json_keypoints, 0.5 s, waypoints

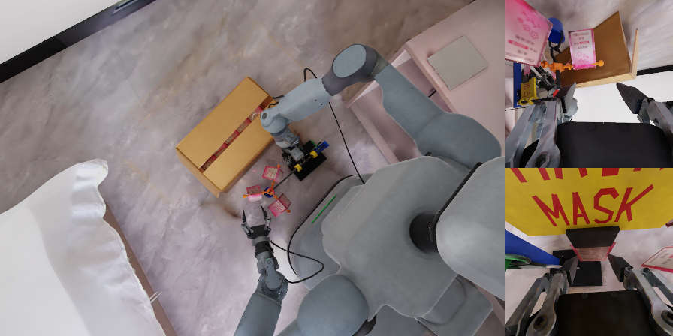R 238 -94 130, -66 5 -75, 13 99 -4, 58. L 265 201 257, 72 -48 -50, 60 79 11, 73. Camera 289 177 1285, 9 -10 -99, -75 -66 0
{"right": {"points": [316.9, -100.7, 220.2, 233.2, -133.1, 131.5, 243.4, -55.6, 128.1]}, "left": {"points": [178.1, 258.7, 317.1, 292.6, 237.9, 262.2, 236.9, 164.3, 252.3]}}

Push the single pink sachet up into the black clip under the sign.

{"right": {"points": [316.9, -100.6, 220.4, 235.8, -112.9, 130.7, 240.8, -75.4, 129.1]}, "left": {"points": [178.1, 258.7, 317.2, 293.1, 238.5, 262.5, 236.5, 163.7, 252.4]}}
